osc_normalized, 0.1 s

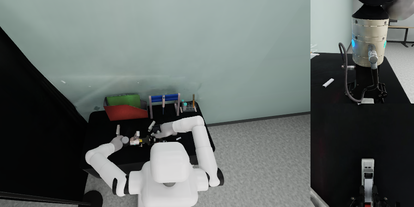R 383 -19 38, 1 -14 -99, -100 -7 0, 12. L 378 49 89, 7 -98 -18, -100 -7 0, 32. Camera -119 52 1247, 62 -3 -79, -7 -100 -2

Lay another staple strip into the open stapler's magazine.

[0.000, 0.000, 0.000, 0.001, -0.002, -0.005, 0.21, 0.000, 0.000, 0.000, 0.000, 0.000, 0.000, 0.08]
